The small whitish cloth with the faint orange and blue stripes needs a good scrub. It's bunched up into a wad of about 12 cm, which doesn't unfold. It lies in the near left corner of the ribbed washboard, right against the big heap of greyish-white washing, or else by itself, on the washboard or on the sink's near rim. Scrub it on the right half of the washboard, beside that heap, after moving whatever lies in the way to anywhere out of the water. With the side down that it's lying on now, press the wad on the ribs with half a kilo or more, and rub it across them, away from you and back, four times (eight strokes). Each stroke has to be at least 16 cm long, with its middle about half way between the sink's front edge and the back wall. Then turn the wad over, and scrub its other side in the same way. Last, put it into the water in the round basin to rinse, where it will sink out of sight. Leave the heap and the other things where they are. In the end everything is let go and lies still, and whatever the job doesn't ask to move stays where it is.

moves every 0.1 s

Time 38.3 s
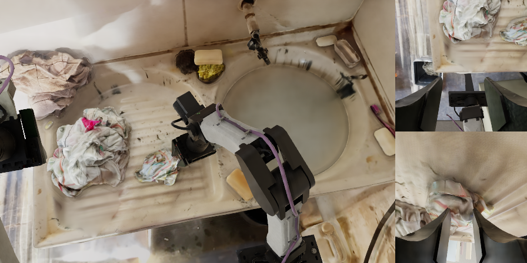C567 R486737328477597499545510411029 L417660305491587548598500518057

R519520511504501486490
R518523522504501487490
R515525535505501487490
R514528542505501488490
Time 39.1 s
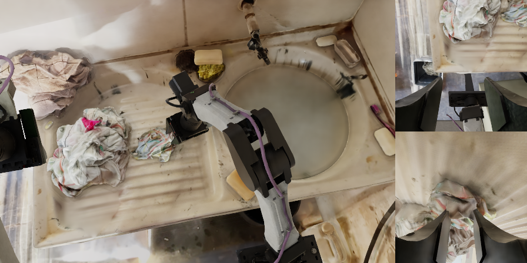C567 R481740349474597505544516412029 L417660305491587548598500518057

R518531542504501487490
R518531541503501487490
R518532540503502487490
R518533540502502488490
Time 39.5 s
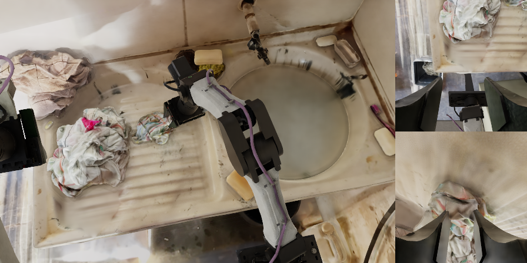C567 R478742363473596509544521413029 L417660305491587548598500518057

R517534539501502488490
R517535538500502488490
R520528508497501488490
R524521477493500488490
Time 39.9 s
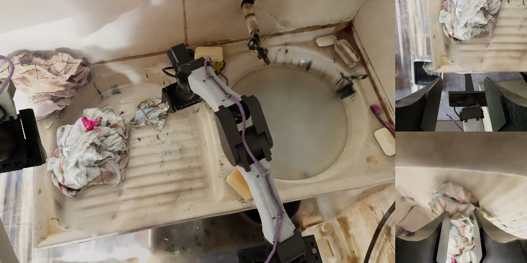C567 R476744375472595514543525414029 L417660305491587548598500518057

R527516455490498488490
R526513457491499488490
R528512449489499487490
R527513442489499487490
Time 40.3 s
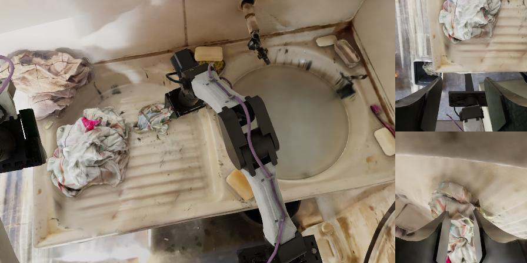C567 R479743370473595513543524413029 L417660305491587548598500518057

R528510434488499487490
R524510444489499487490
R524511443489499487490
R525510442490499487490
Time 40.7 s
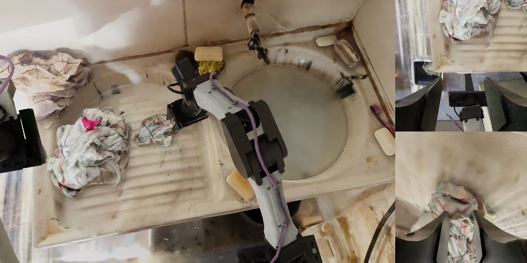C567 R481742360474596510544521413029 L417660305491587548598500518057

R528506433489499487490
R525507443490499487490
R525509444490500487490
R526508442490500487490
